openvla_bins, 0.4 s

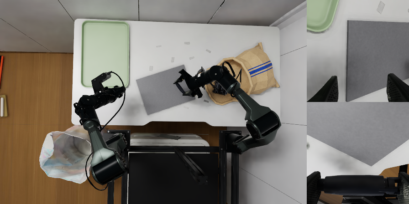R 135 -71 978, -60 20 77, 62 73 29, 71. L -159 -51 927, 42 -29 86, 79 -35 -51, 44. Camera 1116, 6 -4 -100

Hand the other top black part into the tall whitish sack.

96 132 122 110 108 144 76 175 127 123 139 139 146 112
